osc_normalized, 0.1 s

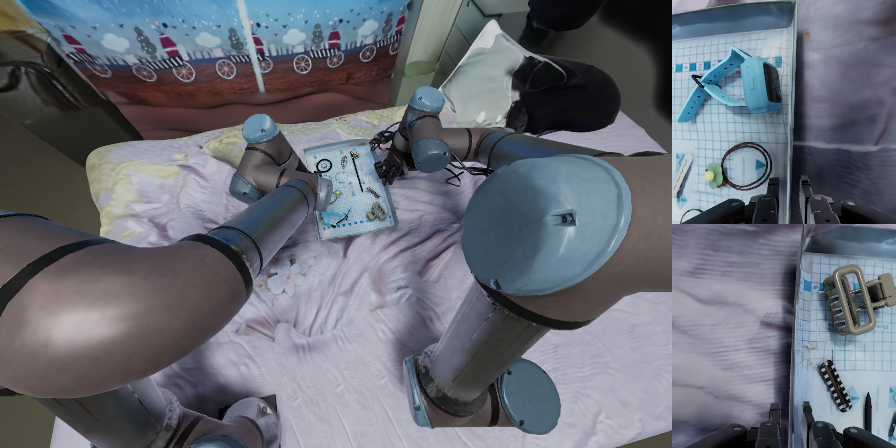R 599 -233 70, -2 14 -99, 2 99 14, 19. L 603 26 69, -3 -30 -95, 1 95 -30, 19. Camera 163 37 785, 40 -9 -91, -21 -98 0

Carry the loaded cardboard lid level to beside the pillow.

[0.000, 0.000, 0.000, 0.000, 0.000, 0.000, 0.57, 0.000, -0.003, -0.004, 0.000, 0.000, 0.000, 0.57]
